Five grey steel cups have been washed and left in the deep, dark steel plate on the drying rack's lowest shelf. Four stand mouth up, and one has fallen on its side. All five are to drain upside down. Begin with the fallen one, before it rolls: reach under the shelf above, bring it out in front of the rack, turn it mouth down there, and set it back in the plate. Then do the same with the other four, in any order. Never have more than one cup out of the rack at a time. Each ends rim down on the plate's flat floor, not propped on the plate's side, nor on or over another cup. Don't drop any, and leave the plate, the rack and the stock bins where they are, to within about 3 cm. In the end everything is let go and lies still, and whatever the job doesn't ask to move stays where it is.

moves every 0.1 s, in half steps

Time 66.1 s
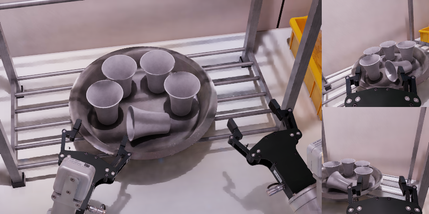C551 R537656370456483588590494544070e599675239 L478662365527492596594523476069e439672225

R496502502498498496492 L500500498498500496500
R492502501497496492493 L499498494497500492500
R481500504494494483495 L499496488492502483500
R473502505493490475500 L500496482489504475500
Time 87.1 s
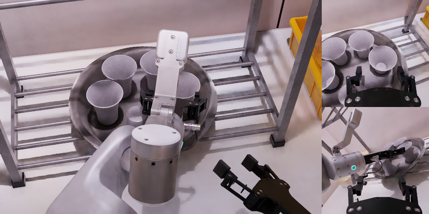C551 R526652343437501578559566546069e640636260 L508664386512551585599501486068e451648269

R500500498439500578500 L513502510
R500498498448500567500 L505502509
R500500498455502557500 L507502509500502500500
R506500501467496543500e499520474 L507500505
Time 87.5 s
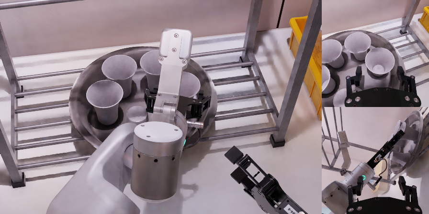C551 R526651343436500577519597515069e640639257 L509665388513551585599501484068e451646271

R514500502477492528500e507508473
R523504507484494518500
R521504506491496511500
R519504506491496507500
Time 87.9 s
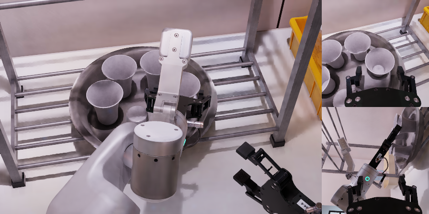C551 R529651344432500573506600505069e641639253 L509665388513551585599501484068e451646271

R517502506491494509500
R519502506493496507500e502508478 Le493490505
R519504506493496505500e501514474 Le491490505
R512508503495498506500 L494498503
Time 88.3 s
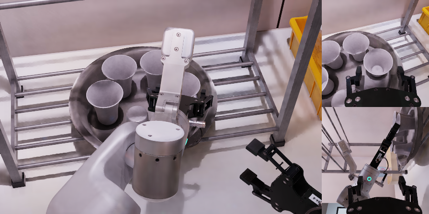C551 R532651344429500570501600500069e642639250 L510665388514550585599501484068e451645271

R506506505
hold
hold
hold
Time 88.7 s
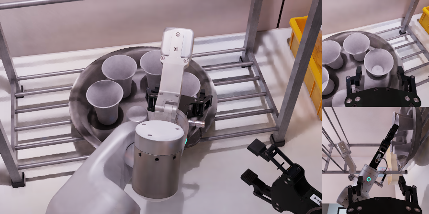C551 R532651344429500571500600500069e642640249 L510665388514551585599501484068e451645271

hold
hold
hold
L501508508
L502516516
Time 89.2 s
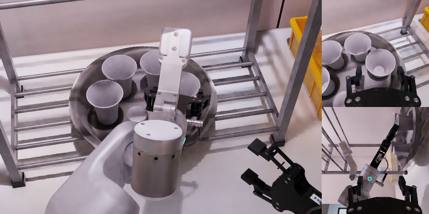C551 R532651345429500571500600500069e642640249 L509666389513551585599501484068e451644272

L508520521
Re492522483 L511522525502502500500
Re488528479 L511520525
R502504500 L510518521
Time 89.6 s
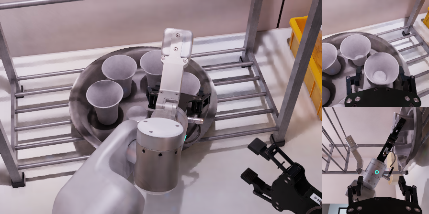C551 R532651344429500571500600500069e641643247 L510671394513550586599501484068e454643273

L508512515
L507508511
Re486528478 L507504507500500500460
Re485534474 L508500503500500500460
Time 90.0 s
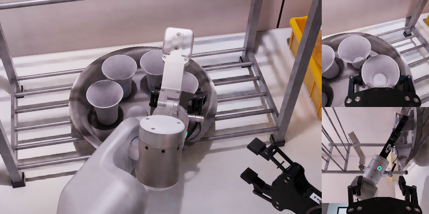C551 R532651345429500570500600500069e640645246 L510672396513550586599501484057e456642275

R502504500 L506500501500502500460e497488506
L504500500500502500460e495490506
L498494500500500502460
L500490498
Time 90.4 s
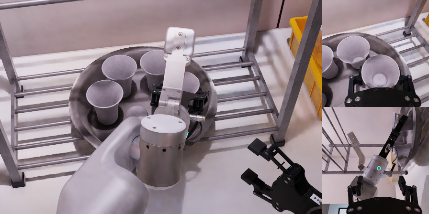C551 R532651345429500571500600500069e639646245 L511672396513550585599502484057e456640275

L502476482501498490490
Re486524482 L499464470500496482490
Re484526480 L498472449497494473490
L497474437498492468490
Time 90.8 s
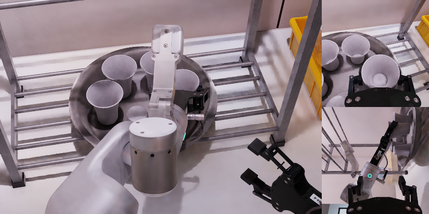C551 R532651345429500571500600500069e637649242 L510665391516549586599490487057e451644272

L499488454499496478490
L497490453499496476490
Re486522482 L494480443498494466490
Re482526480 L491480439498494462490e466542448
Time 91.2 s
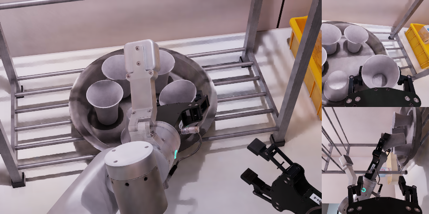C551 R532651345429500571500600500069e636651241 L509660379523545586594466492057e445653263

L490482443498494462490
L490486449500494462490
L489490452500494462490
Re486518484 L489496456500496462490
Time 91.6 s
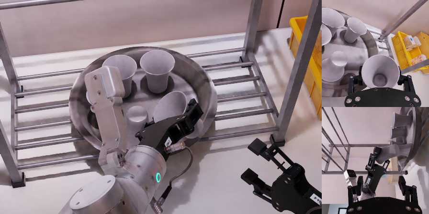C551 R532651345429500571500600500069e636652240 L508656370530538588583444495057e441659254

Re484520484 L488496462500494462490
L486500466498494462490
L488498466498494462490
R488500499500500500489 L485500470500492462490
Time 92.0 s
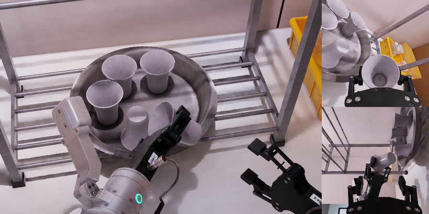C551 R532652345429500571500600500067e633655239 L505654363536526590561421499057e440666242

R474500499500500500489 L487500470500494462490
R450496498500500500493e455542507 L485504472498494464490
R440496499e447546510 L485502476500494468490
R452492499 L492502481501496476490
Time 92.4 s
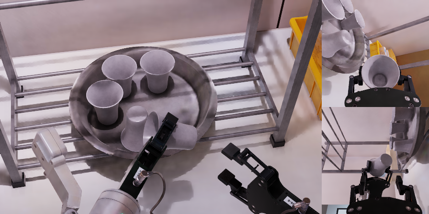C551 R523652344429501571501600500059e627661241 L502653359537517591541409500058e441670233

R466494502 L494502485500498480490
R467496504 L496498485500498480490
R473496505 L494500485500496480490
R481494504 L494500485501496478490
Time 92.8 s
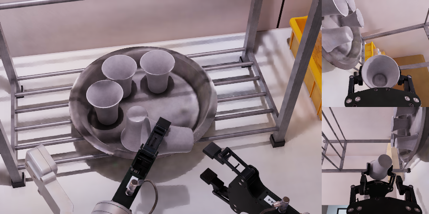C551 R517652344429500571500600500059e622664243 L500653356537511592527404501058e443673228

R485496506 L494500485501496478490
R485496506 L494500485500498480490
R485496506 L494500485498498480490
R487496507 L491500487500496480490e525512471
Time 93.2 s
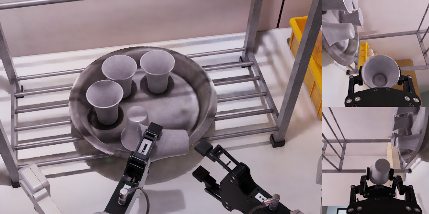C551 R514652345429500571500600500059e620665245 L498653354536506593513401501058e445674223

R487498509 L493498487500496480490e525512471
R487498511 L495500487500498482490
R489496509 L495498489502498486490
R491496507 L497500492499498492490
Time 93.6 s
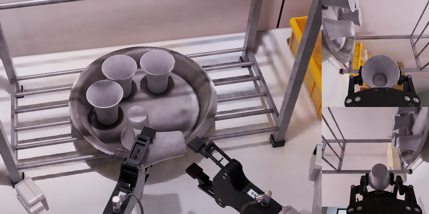C551 R512652347429500571500600500059e618666246 L497653352535502594503400501058e448676219

R495496506 L500500496
R498496504
hold
hold
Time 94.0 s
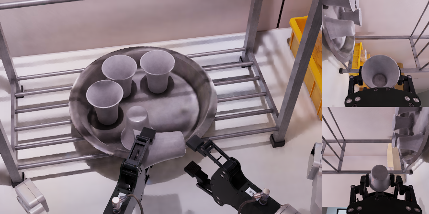C551 R512652347429500571500600500059e617666247 L497653352535502594502400501058e448676219

hold
hold
hold
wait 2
R491502507502502498500
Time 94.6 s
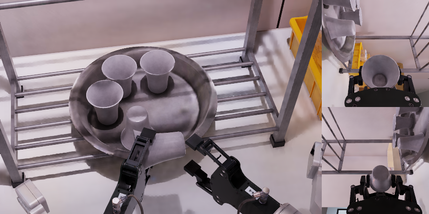C551 R512651348429500571500600500059e617666247 L497653352535502594502400502058e449676218

R482502514504502496500
R476500519
R475498523502502496500
R480496520
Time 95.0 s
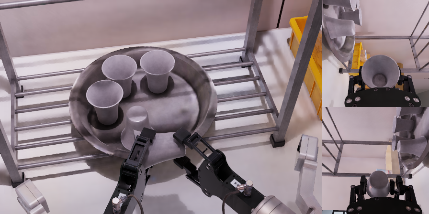C551 R507652352430501572503600502059e612668251 L497653352535502594502400501058e449676218

R484494514
R491498507500500500460
R496498502500500500460
R498500502500500500460
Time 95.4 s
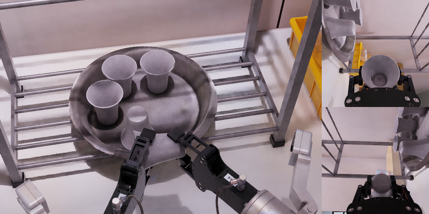C551 R506652353431501572503600502036e610668253 L497653352535502594502400502058e449676218

R500502500500500500466
R500502500500500500466 L500498498502500500514
R500502500500500500466 L500498498502500500512
L495500487500500500510
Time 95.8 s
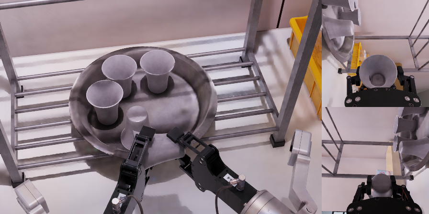C551 R506652353430501572503600502035e610668253 L497652352535501594501400500066e449676218

L491504475
L475504457
L462504443498502500500
L465506450
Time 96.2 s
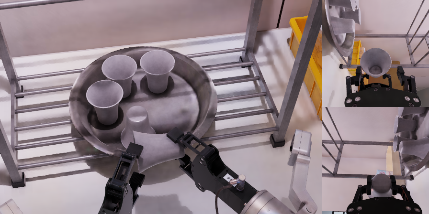C551 R506652353430501572503600502035e610668253 L492651343536501593501400501068e444675209

R500500502500500496490 L456508459500504502500
R500500502503498492490 L446506462500506500500
R500494502505498494490 L453508474
R500496504506498485490 L469508486498502502500
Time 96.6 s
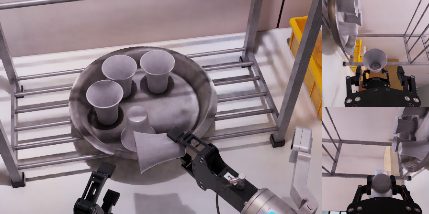C551 R506652354430503572508600504035e611667254 L484652336538501592500400501068e438671201

R499498506507496473490 L473504491500504502500
R499490508510494467490 L474504495
R499490508512496463490 L480508498
R499488510512496463490 L484506498498502500500
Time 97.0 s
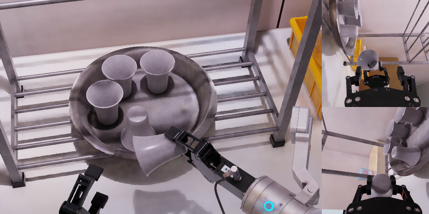C551 R506653355431517570533594510035e614662261 L480651335540500592501400500068e435670200

R497490508512494463490 L482506498
R499488510512494463490 L482506498
R499490510512494463490 L484506498500502502500
R501488512512494463490 L484506498
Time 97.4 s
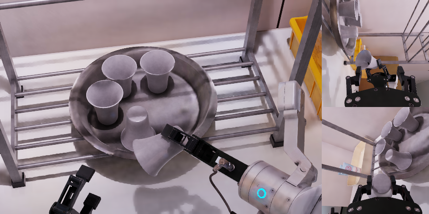C551 R506653357434530569556581518035e614657269 L477651335542500591501400500068e433669199

R501490512512496463490 L480506500
R500492516512496463490e484480536 L484506498
R498494514512496463490 L486506498498502500500
R498492516512496463490 L492506499
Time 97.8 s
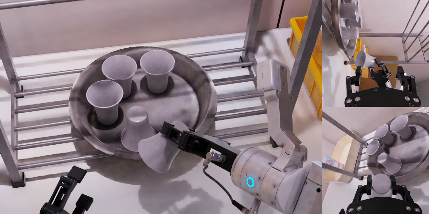C551 R507653359441541570573563524035e612653276 L475651334542500591500400500068e432668198

R498494516512494463490 L494506501
R500494520512496463490 L498506500
R499496522510496463490 L498504500
R497494528512494463490 L498504500
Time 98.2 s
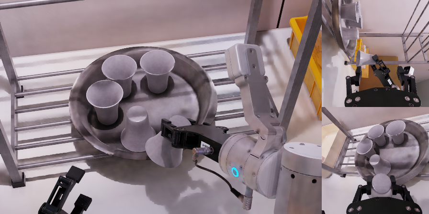C551 R507654362452551571587539531035e608647284 L474651335543500591500400500068e432668198

R498496534512494463490 L498506500
R498504550512494463490 L498504500
R497510564514492463490
R496518568509492475490
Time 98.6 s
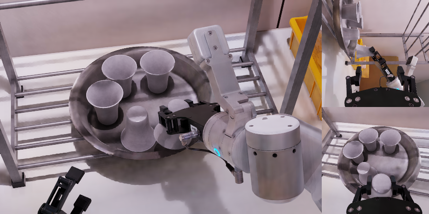C551 R507657374463556574592510539035e602640291 L474652335542501591501400501068e431668198

R497524564506494487490 Le508504499
R502522551503498492490 Le508506499
R500522536503498494490
R497520530503496494490
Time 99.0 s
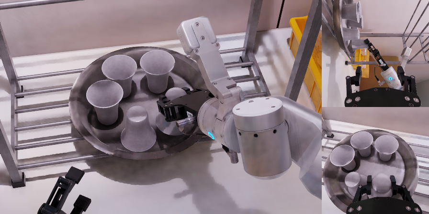C551 R506662383464557574591504542035e599637294 L474652334543501591501400500068e432668198

R498516520
R498508514
R499506510
R499506508502498498490
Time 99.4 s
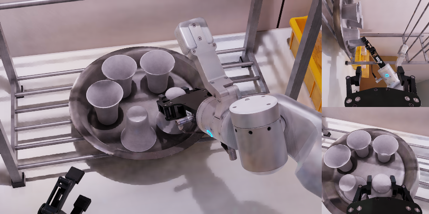C551 R506665386464557574590502543035e598637294 L474652335542501591501400501068e432668198

R497508508
R499510510e490506499
R499510508502500498490
R498514504
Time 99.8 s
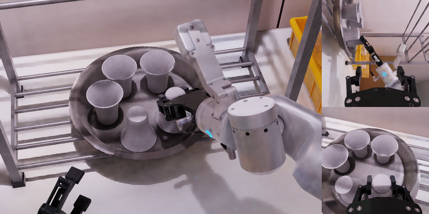C551 R506667388464557574590501543035e597638294 L474652335542501591501400501068e432668198

R498514502500498498490
R498512502
R500510502
R500506500
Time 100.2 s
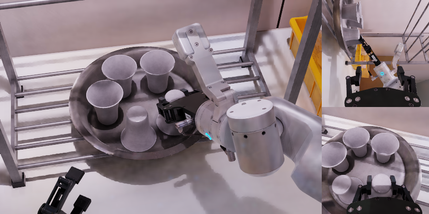C551 R506669388464557574590500544035e597638294 L474652335542501591501400501068e432668198

hold
hold
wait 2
R498502500500500500517
R498504500500500500517
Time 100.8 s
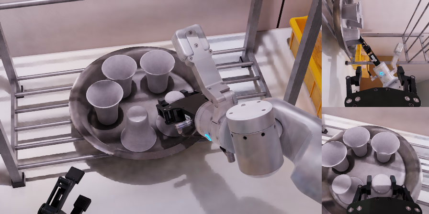C551 R506670388464557574590500544042e596638294 L474652335542501591501400501068e432668198

R500498500500500500515
R500492498
R498476502500498498500
R495460507502494498500
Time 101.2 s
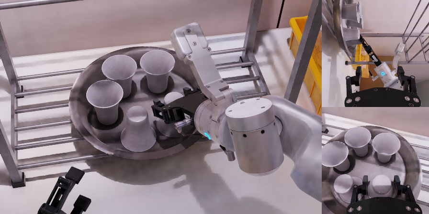C551 R506669387464557574590500544051e596638294 L474652335542501591501400501068e432668198

R495450524504488500519
R498452534504484500519
R509468545502482500512
R509484547500480502500
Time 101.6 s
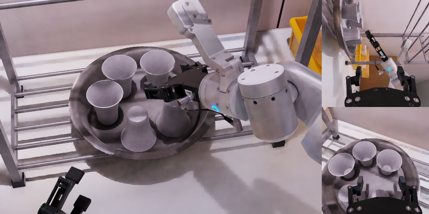C551 R503661393452556568582501557069e597630297 L474652335542501591501400501068e432668198

R514494536500490500500
R509496523502494498500
R500500516502492500500
R502502516502494500500
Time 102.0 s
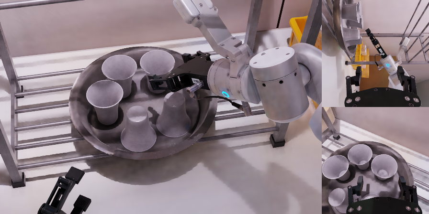C551 R504661398448555565578500563069e596627299 L474652335542501591501400501068e432668198

R502504514500494500500
R501506512500494500500
R501506512
R501508510502496500500
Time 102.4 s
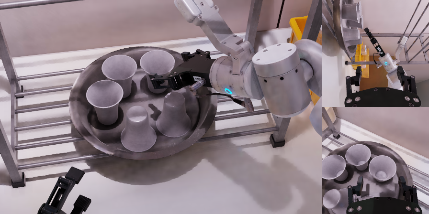C551 R505662400446555563576500565069e595626299 L474652335542501591501400501068e432668198

R499508510502494500500
R501508512
R499506510500496500500
R499506508
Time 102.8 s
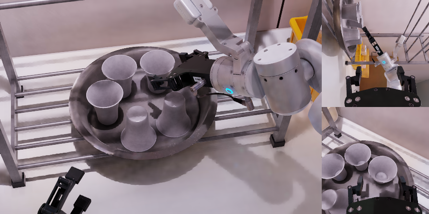C551 R504664401443554561573500568069e594625300 L474652335542501591501400501068e432668198

R503504508500498500500
R502502504
R502498504
hold
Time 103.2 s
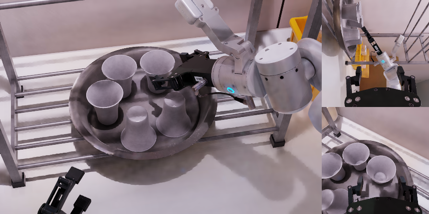C551 R504665402442554561573500569069e593625300 L474652335542501591501400501068e432668198

hold
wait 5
R495508506
R488516513
R484522516
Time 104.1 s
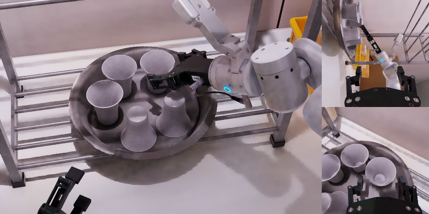C551 R503667404442554561573500569069e590625300 L474652335542501591501400501068e432668198

R482524520502498498500
R482522518
R484520516
R488514513
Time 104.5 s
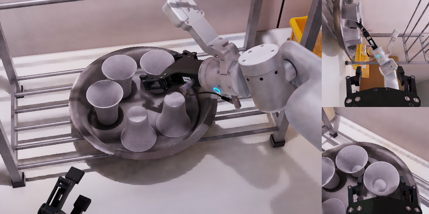C551 R500671408442554561572499570069e582625301 L474652335542501591501400501068e432668198

R493510509
R495506506500502500460
R498502502500502500460
R500502500500500500460
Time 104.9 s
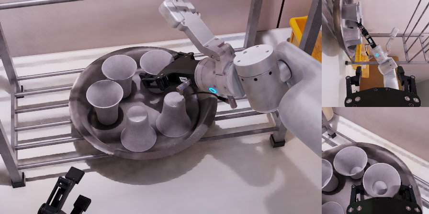C551 R499672409442554561572499569057e579625301 L474652335542501591501400501068e432668198

R500502500498500502460
R500502500500500502460
R500502500500500500460
R502496498
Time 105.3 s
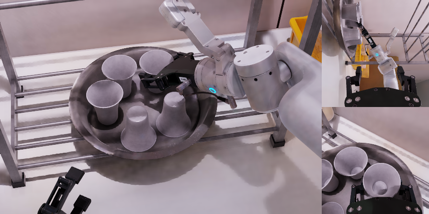C551 R498672408442554561572499569057e580625301 L474652335542501591501400501068e432668198

R502490498
R513472493500504504490
R522452486501506506490
R531446475499508510490
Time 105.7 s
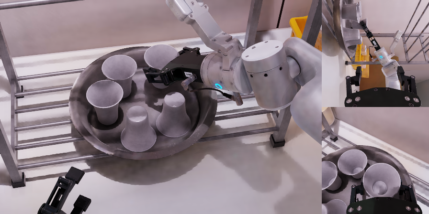C551 R501666406443553563574501567057e587625301 L474652335542501591501400501068e432668198

R534448468499510512490
R536448464501510512490
R523470476499504508490
R516474470497504512490
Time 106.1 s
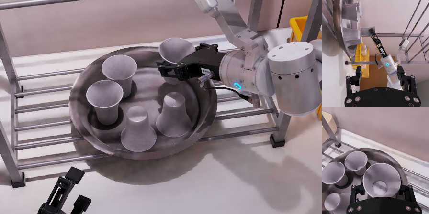C551 R507657400443549566578507562057e599627298 L474652335542501591501400501068e432668198

R515466453494508515490
R515472459497508512490
R503482452494506515490e527536475
R493486437490506521490e526546469
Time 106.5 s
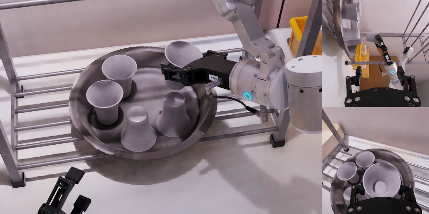C551 R508651391441545567580518557057e606633293 L474652335542501591501400501068e432668198

R494494451492504515490
R494498451490504517490
R493496439487508525490
R494502447490506519490
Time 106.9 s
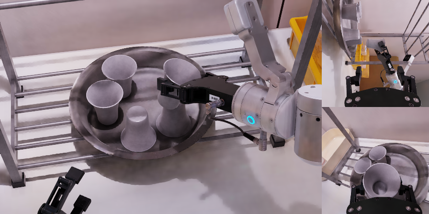C551 R507650380438542567579533552057e610640288 L474652335542501591501400501068e432668198

R496506449488506521490
R497500441485508528490
R497504441482508532490
R497506451482508534490
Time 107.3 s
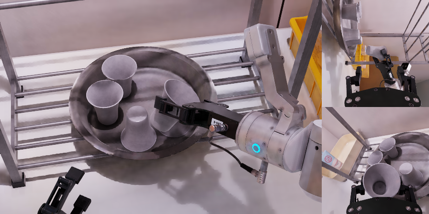C551 R506649369434536566572555543057e614647281 L474652335542501591501400501068e433668198

R499508460482508534490 L512500503500498500489
R498508464484508532490 L521500506500496500489
R497506470484508532490e499542456 L547496511500492500492
R497506473484506532490e495542457 L563492515502488500500
